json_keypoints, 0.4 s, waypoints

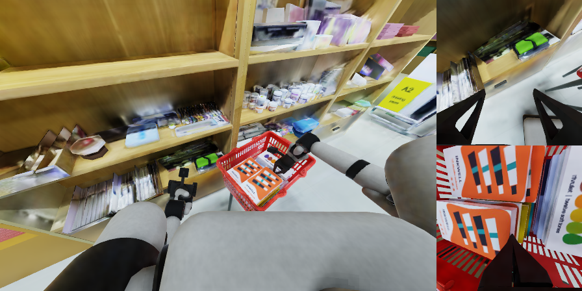R 445 -236 -457, -5 36 -93, 60 -74 -32, 0. L 400 247 -495, 75 13 -64, 0 -98 -20, 89. Base. Camera 66 60 138, 70 1 -72, 1 -100 0
{"right": {"points": [451.1, -278.6, -345.5, 438.9, -228.3, -454.2, 450.9, -243.0, -460.5]}, "left": {"points": [309.2, 232.0, -417.5, 399.7, 193.7, -505.5, 399.9, 301.0, -483.9]}, "base": [0.0, 0.0, 0.000]}

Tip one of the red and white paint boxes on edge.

{"right": {"points": [445.5, -270.4, -311.7, 435.3, -222.6, -421.8, 447.2, -237.6, -427.6]}, "left": {"points": [309.3, 232.0, -417.6, 399.6, 193.6, -505.7, 399.9, 300.9, -484.3]}, "base": [-0.1, 0.0, 0.000]}
